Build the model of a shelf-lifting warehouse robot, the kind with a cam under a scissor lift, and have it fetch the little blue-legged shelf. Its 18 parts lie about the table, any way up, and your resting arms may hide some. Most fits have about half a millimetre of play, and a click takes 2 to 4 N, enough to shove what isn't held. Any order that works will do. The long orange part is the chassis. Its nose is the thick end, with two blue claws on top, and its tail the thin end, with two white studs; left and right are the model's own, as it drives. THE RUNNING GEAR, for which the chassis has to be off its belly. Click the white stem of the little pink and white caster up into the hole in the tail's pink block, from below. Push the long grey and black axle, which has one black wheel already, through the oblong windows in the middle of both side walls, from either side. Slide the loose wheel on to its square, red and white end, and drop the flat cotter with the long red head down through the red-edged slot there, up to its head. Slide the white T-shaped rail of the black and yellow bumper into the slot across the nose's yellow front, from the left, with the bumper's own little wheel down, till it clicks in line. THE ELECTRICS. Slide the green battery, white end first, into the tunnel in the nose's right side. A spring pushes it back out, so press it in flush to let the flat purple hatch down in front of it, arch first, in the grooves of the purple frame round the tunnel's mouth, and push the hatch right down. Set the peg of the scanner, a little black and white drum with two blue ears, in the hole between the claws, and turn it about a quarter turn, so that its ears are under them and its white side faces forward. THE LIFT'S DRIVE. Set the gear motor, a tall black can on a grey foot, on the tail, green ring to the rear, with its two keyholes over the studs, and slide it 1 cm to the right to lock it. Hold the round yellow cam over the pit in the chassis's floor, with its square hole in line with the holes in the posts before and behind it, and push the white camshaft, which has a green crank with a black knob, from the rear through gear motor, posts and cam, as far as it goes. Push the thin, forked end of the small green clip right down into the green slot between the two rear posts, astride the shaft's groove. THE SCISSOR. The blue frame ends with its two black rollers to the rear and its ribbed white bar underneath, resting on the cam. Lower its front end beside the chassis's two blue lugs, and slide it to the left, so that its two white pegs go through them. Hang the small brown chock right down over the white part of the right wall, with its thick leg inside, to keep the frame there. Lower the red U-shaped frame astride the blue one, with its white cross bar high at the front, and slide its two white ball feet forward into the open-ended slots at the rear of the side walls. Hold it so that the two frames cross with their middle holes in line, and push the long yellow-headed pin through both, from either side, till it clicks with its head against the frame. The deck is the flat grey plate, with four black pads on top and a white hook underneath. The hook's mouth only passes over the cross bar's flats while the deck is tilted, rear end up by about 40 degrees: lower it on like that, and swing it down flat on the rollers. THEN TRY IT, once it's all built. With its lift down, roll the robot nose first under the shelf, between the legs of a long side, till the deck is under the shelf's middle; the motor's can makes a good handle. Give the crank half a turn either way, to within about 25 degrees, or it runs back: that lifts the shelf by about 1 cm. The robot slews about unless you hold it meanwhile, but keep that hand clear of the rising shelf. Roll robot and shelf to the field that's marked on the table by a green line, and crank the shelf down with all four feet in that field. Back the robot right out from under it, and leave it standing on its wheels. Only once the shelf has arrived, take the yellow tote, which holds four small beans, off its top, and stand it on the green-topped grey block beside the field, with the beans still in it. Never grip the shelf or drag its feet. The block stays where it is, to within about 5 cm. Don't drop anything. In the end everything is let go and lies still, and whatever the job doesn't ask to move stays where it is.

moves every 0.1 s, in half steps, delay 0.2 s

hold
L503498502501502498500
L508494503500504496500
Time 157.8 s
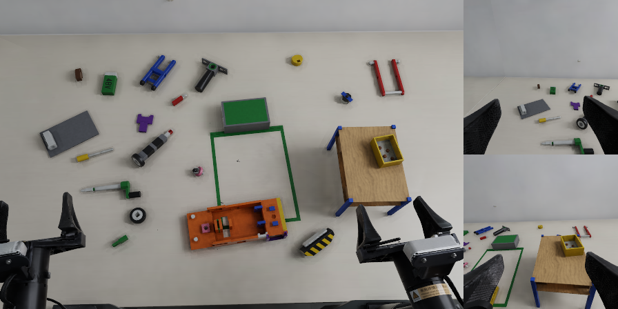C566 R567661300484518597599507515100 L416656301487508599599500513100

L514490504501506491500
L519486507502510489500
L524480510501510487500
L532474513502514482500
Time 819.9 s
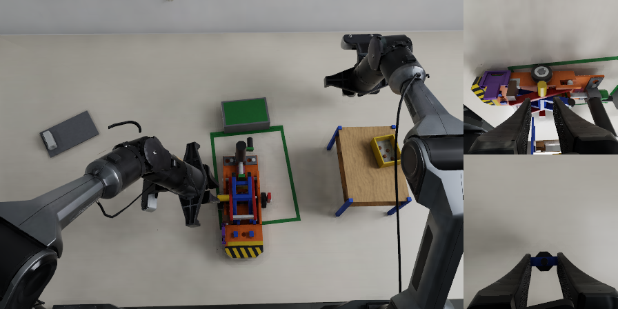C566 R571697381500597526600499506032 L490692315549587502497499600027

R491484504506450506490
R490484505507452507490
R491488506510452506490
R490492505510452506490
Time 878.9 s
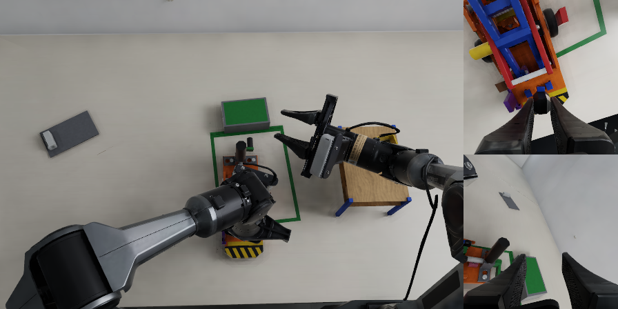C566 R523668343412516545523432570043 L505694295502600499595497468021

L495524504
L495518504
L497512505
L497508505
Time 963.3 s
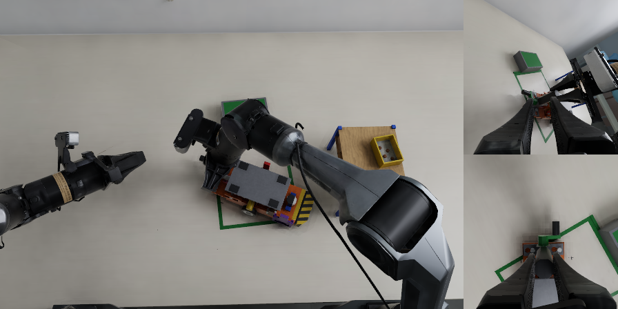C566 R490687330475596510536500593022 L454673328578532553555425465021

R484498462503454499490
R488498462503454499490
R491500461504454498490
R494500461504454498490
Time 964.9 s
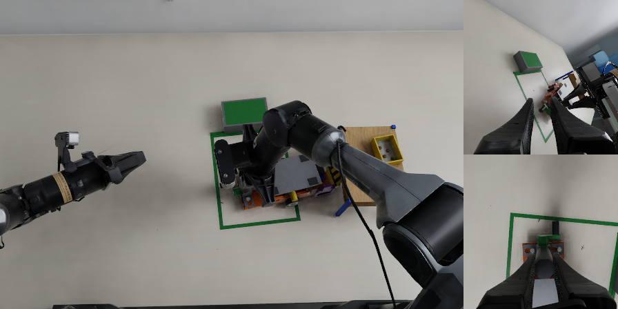C566 R507687322474596494479500598022 L454673328578532553555425465021

R536500529503526499490
R525500520503518499490
R523500516503514499490
R522502514503512499490
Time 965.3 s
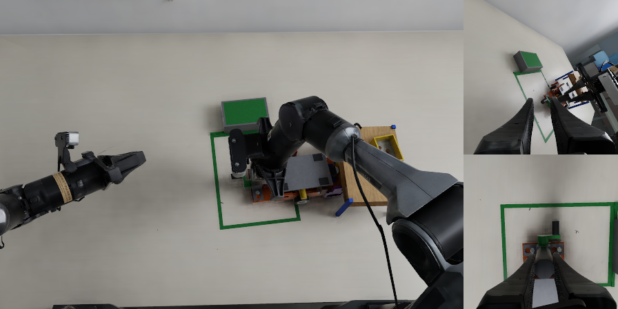C566 R512687325473596497489500599022 L454673328578532553555425465021

R523502512501512498490
R523500512501512498490
R523500509501508498490
R522502506504506498490
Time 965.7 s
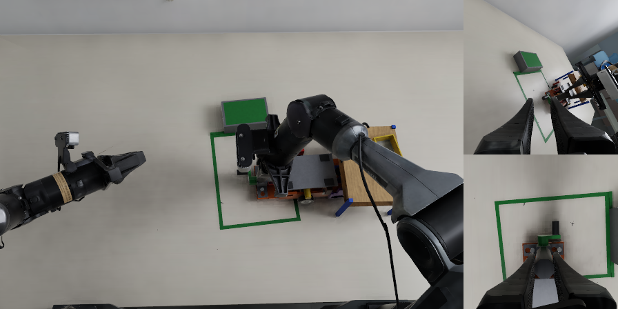C566 R515687327473596498495500600022 L454673328578532553555425465021

R523502505
R517500503
R512500503
R507500504
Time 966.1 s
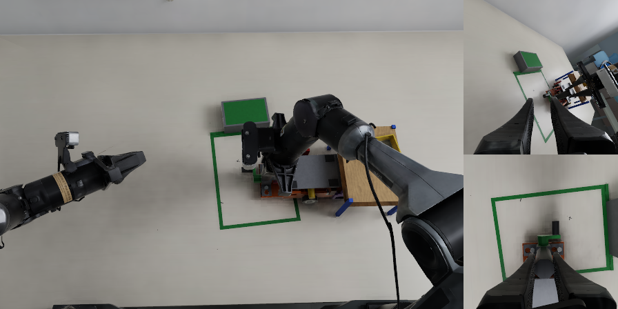C566 R517687328473596500498500600022 L454673328578532553555425465021

R505502503
R505500503
R505500503
R506500501
R505500503
R509500501501500498490
R510500499500500500490
R521498501
R531500500
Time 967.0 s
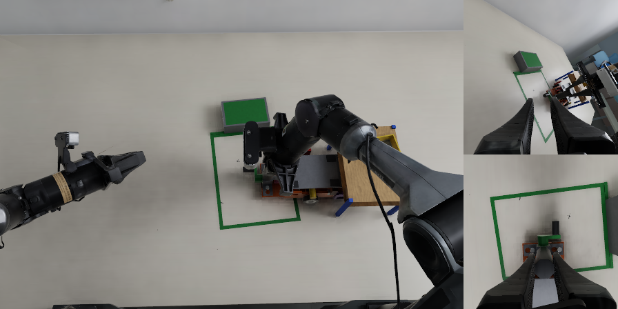C566 R518687328473596500499500600022 L454673328578532553555425465021

R542500500
R548498502
R556498501
R558498501
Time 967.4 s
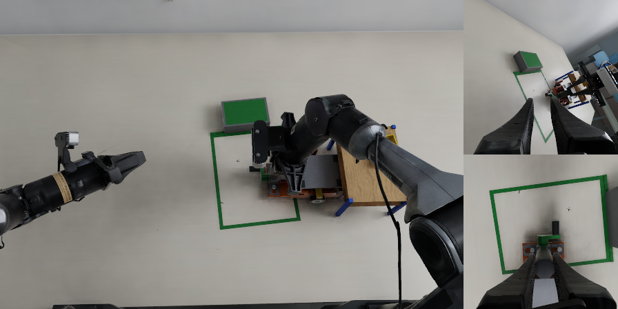C566 R522687328472596500499500600022 L454673328578532553555425465021

R558498501
R558498501503500499490
R558498501
R556498501
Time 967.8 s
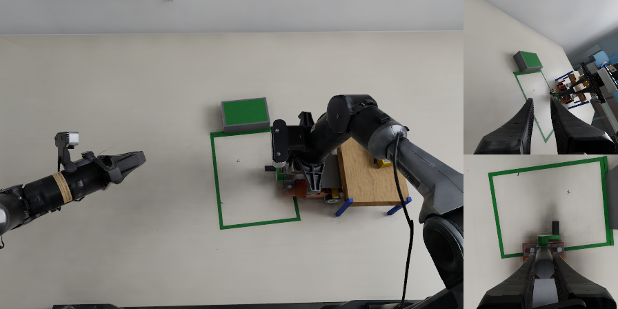C566 R531687328472596500499500600022 L454673328578532553555425465021

R539498501
R535498500
R532498501
R532498501
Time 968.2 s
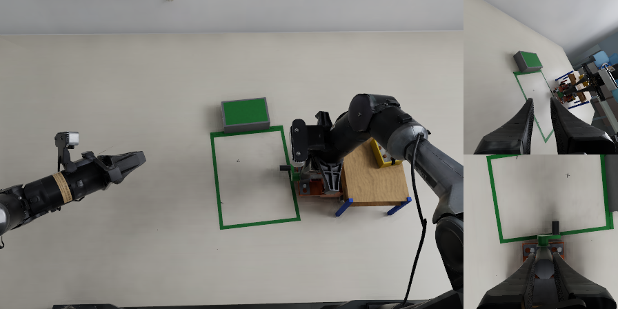C566 R539687329472596500500500600022 L454673328578532553555425465021

R523498500
R521498501
R519498500
R521498501
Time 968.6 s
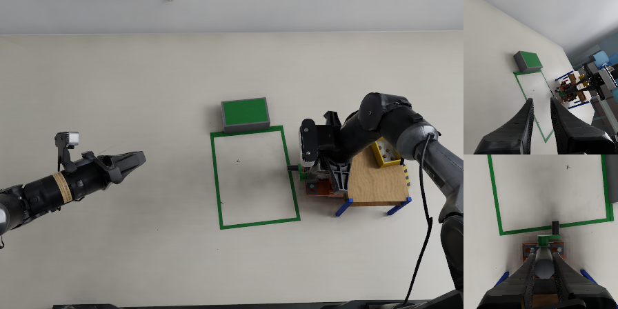C566 R543687329472596500499500600022 L454673328578532553555425465021

R521498501
R521498501
R521498501
R516498501
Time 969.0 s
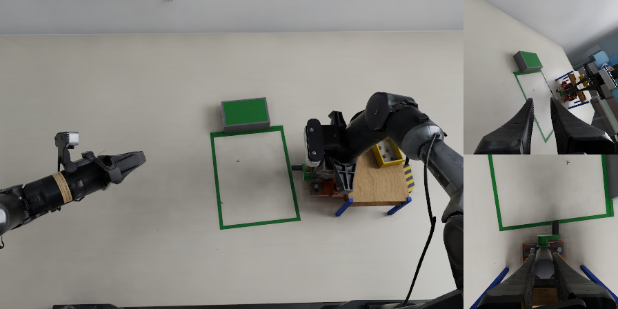C566 R545687329472596500499500600022 L454673328578532553555425465021

R509498501
R506498501
R504498500
R504498500
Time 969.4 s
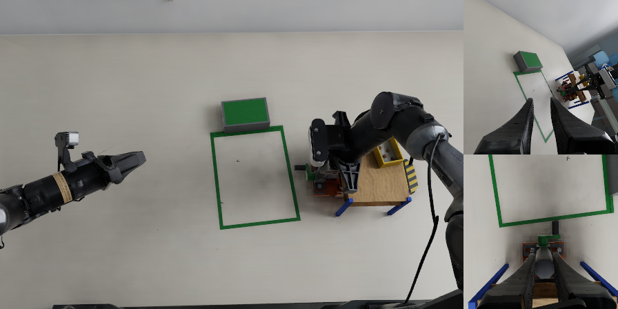C566 R547687329472596500499500600022 L454673328578532553555425465021

R504498500
R504498500
R504498500
R502496501 L511506509502506504500
R500496500500500500490 L522510518506512509500
R500494500 L538516530514522516500
R500492500 L550522538518528520500
R500492500 L561528542521530523500
R500492500 L570532543523532524500
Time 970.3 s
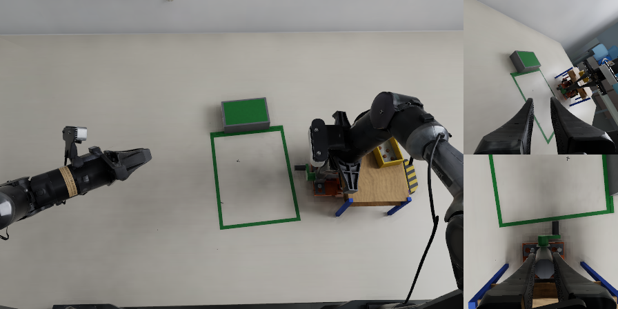C566 R547687329472596500499500600022 L458674331581533549555428457021

R500492500 L549526531517522518500
R502492501 L552526530517522515505
R500492500 L561528531518524516505
R502494501 L554524526517520515500
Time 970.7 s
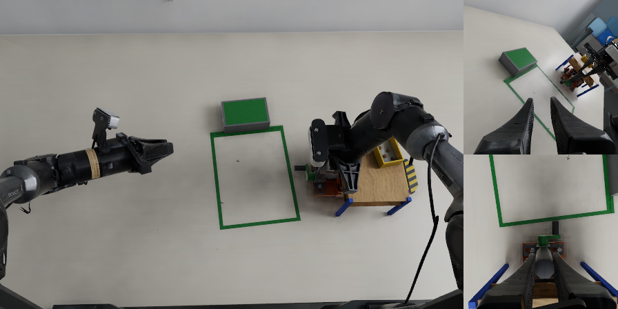C566 R547687329472596499499500600022 L468677336585536539553440441022

R501494503 L559526522518522516500
R501494503 L566530522518524516500
R501494503 L560528521518522513500
R501494503 L568530516518522513505
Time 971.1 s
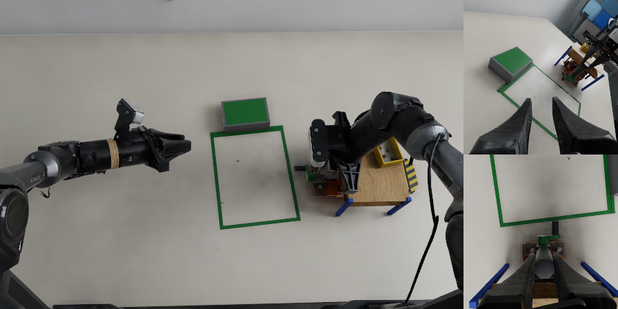C566 R547687328472596499499500600022 L477680339587539532549450429026

R501496503 L574532513519524514505
R501496503 L570530513519522514500
R501496503 L572530509520522513500
R501496503 L575534504521522511500
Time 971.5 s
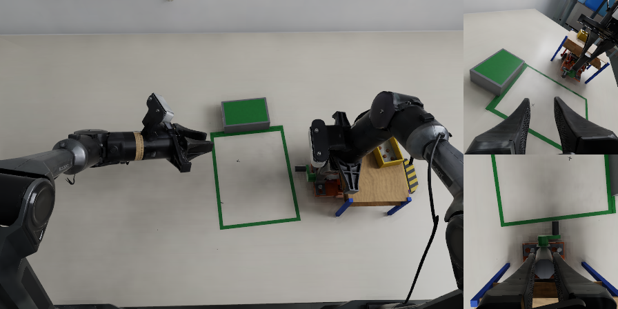C566 R547687328472596499498501600022 L488684341588541524541460418030

R501496503 L573534503520522510500
R501496503 L578534499520522510500
L581532498521522511500
L580532496521522511500
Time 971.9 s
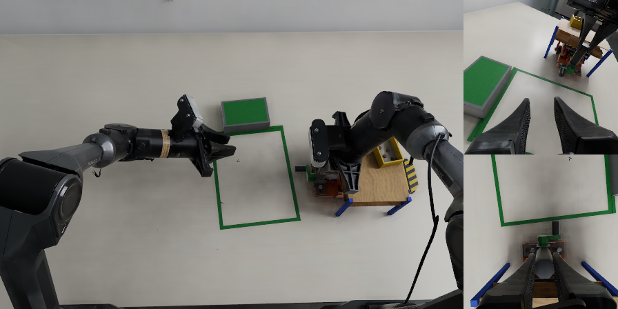C566 R547687328472596499498501600022 L500688341589543516531471409030

L581534491523522509500
L581536487521522508500
L580536484521522508500
L556526490515514507500
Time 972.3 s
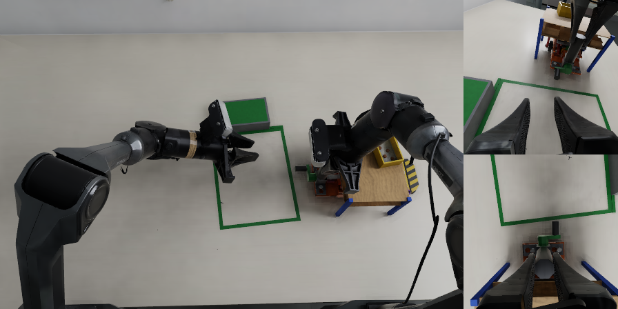C566 R547687328472596499499501600022 L513693339589545509519483403030

L549522490513512506500
L544522490511512505500
L543522491512510503500
L539522491510510504500
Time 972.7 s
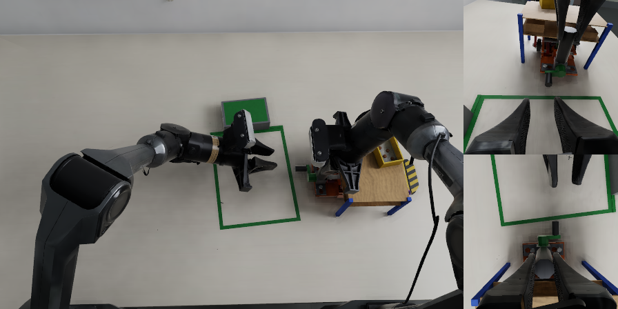C566 R547687328472596499499501600022 L522696336588547504509491401030

L533520492510508504500
L525516497507504504500
L522514499505502503500
L521514501
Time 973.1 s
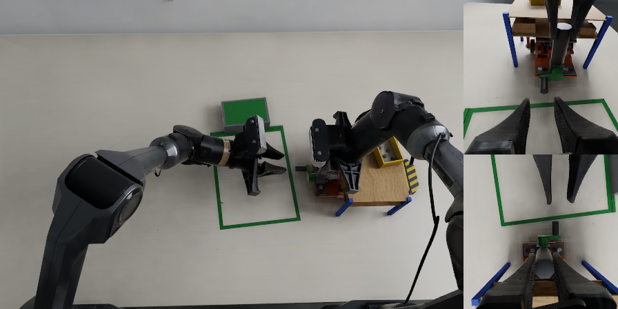C566 R547687328472596499499501600022 L527698334588547501504496400030

L522514502503502502500
L522514502
L521514504
L515512502
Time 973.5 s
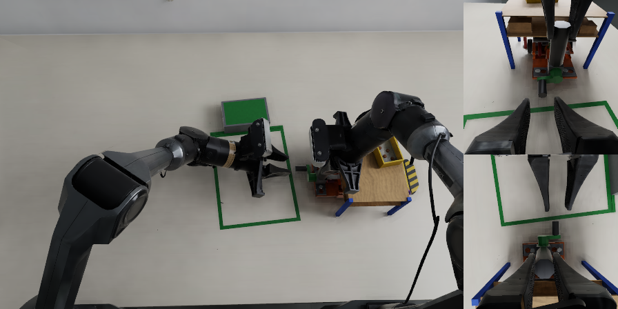C566 R547687328472596499499501600022 L530700334588548500502497400030

L510510504
L507508504
L507506504
L507506504
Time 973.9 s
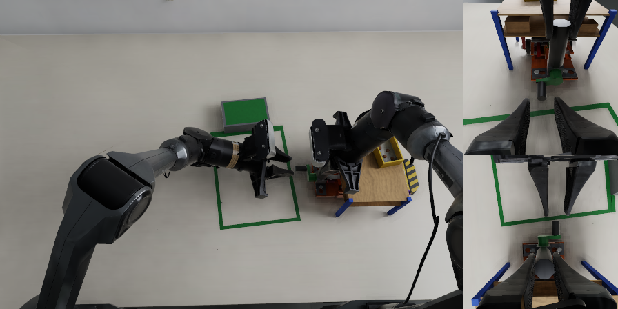C566 R547687328472596499499501600022 L531701333588548500501498400030

L505506503
L503504502
hold
hold
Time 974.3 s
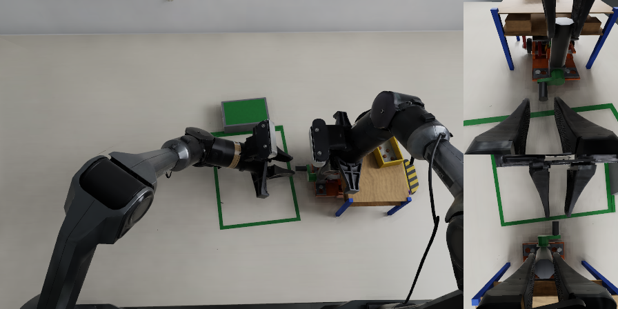C566 R547687328472596499499501600022 L532701334588548501502498400030

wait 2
R499502502
R500502500
R500504500
R500504500
R500504500 L508502498
R499504497 L515504498
R499504497 L521508497501498503500
R499504497 L521508497
L514506497
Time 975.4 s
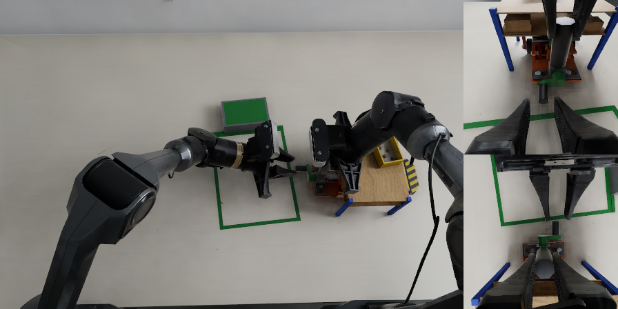C566 R547687328472596499499501600022 L534702334587549501502499400030

L512506500
L512506500
L513508501
L515508502
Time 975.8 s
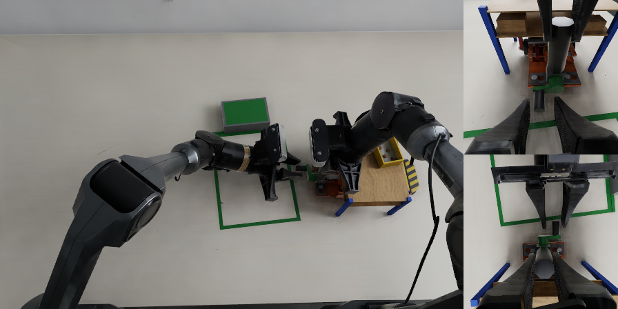C566 R547687328472596499499501600022 L537703333587549501502499400030

L512508503
L512506500
L504504500500500500471
L502502501500500500471
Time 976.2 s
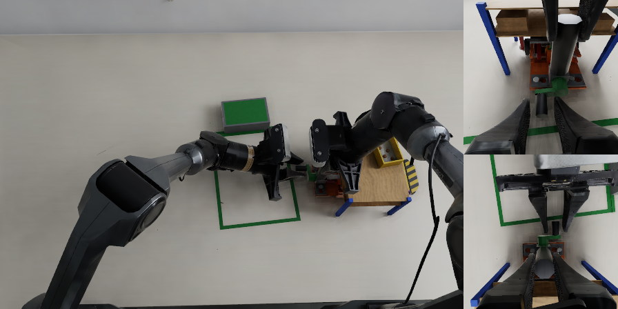C566 R547687328472596499499501600022 L539704333587550502502499400030

L500500500500500500485
L500500500500500500489
L499500502500500500489
L499500502500500500489
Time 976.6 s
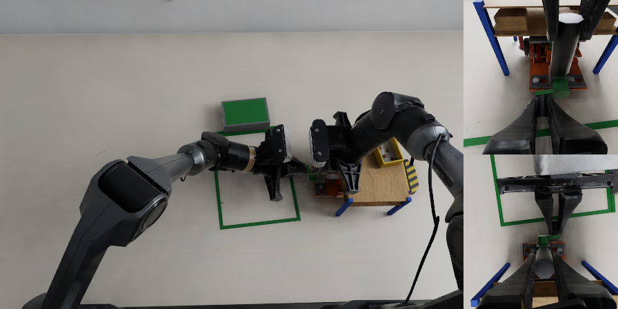C566 R547687328472596499499501600022 L539705333587550502502499400013

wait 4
R501502498 L500492500
R501504498498500499490 L503484499
L502478497
R500502500 L502472497
R501502503 L504466493504502498490
R502500504 L504464490
R501500506500502500490 L505466484
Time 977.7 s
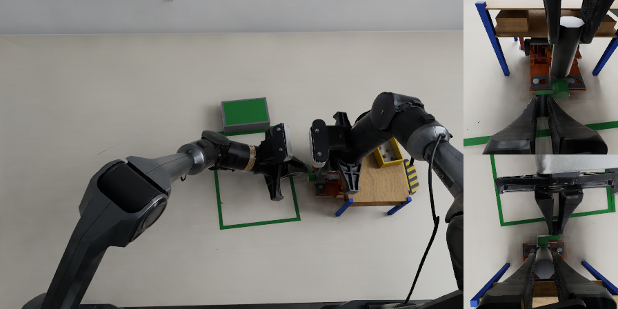C566 R547687328472596499499501600022 L539704333587550502503498400013

R502500508 L505466480
R501498510503502499490 L507470474501504498490
R500498512 L507474469
R500498512 L507480474
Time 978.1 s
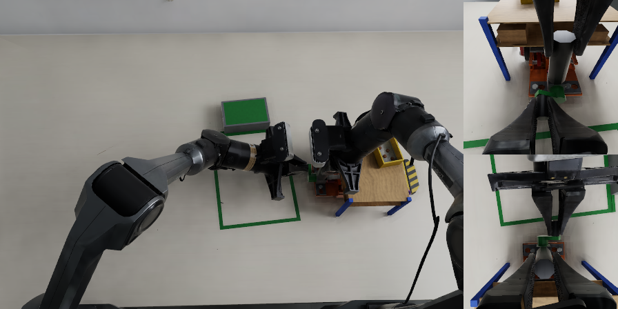C566 R547687328472596499499501600022 L539701333587550502503500400013

R501498510 L506484471
R501496510 L507488466499506497490
R501496510 L506488468498506499490
R502496513504502500490 L507492466
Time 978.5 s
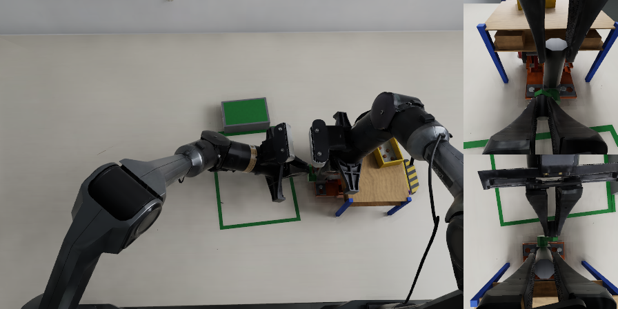C566 R547687328472596499499501600022 L539699331587550503503499400013

R500496512 L506496464
R500496512 L506496464
R501496510 L506498468
R502496513 L506498471500506500490
